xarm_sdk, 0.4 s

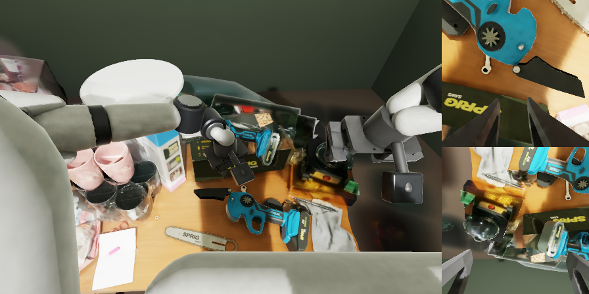R 346 -192 340, 30 -1 -95, 2 100 -1, 89. L 441 40 165, -2 -10 -99, -42 90 -8, 27. Base. Camera 63 61 655, 70 0 -72, 0 -100 0
right.set_servo_cartesian([345.5, -192.1, 340.1, -179.6, 17.6, 179.2])
right.set_gripper_position(844)
left.set_servo_cartesian([440.5, 39.9, 165.1, -175.2, -3.5, -155.4])
left.set_gripper_position(254)
base.move(0.0, 0.0, 0.0)

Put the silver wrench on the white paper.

left.set_servo_cartesian([480.4, 0.4, 137.6, -174.7, -3.3, -164.6])
base.move(0.2, -0.1, 0.0)
